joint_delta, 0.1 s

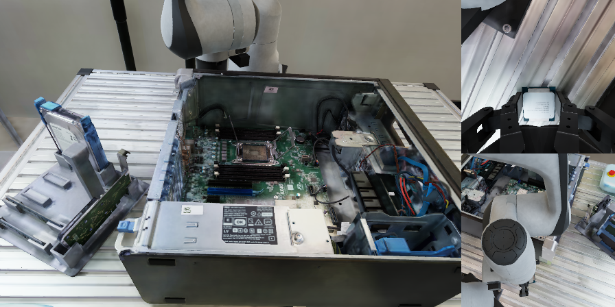R joints -7 11 6 -167 134 182 41, 171 -66 17, 0 0 -100, 67 74 0, 42. Camera 753 162 459, -69 -19 -70, -32 95 5

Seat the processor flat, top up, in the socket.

R362466658473428516593460
